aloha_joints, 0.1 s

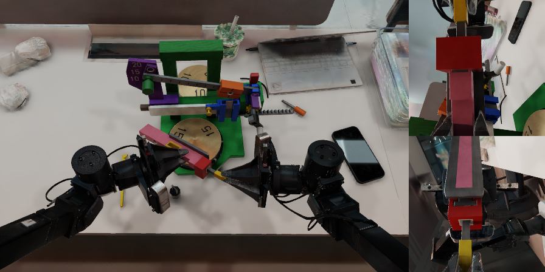R joints 21 88 44 31 -69 98, 273 -26 230, -2 100 -8, -35 -8 -93, 10. L joints -19 82 30 46 43 79, 318 68 209, 46 -88 -8, -30 -7 -95, 15. Camera 17 -5 862, 48 4 -88, 11 -99 1
[-0.333, 1.429, 0.525, 0.809, 0.743, 1.380, 0.17, 0.373, 1.534, 0.774, 0.542, -1.199, 1.713, 0.11]

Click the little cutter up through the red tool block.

[-0.333, 1.429, 0.525, 0.809, 0.744, 1.380, 0.00, 0.374, 1.535, 0.774, 0.545, -1.199, 1.716, 0.00]
